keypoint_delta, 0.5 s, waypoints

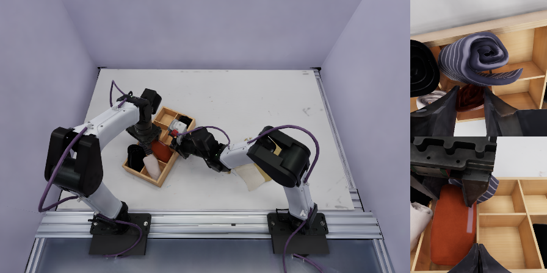R -131 799 380, -86 32 40, 42 0 91, 3. L -207 785 384, -21 97 12, 58 2 81, 31. Camera 860, 0 89 46, 100 0 0

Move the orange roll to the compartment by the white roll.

R500500500502500504498500496 L502506496516499527480498472
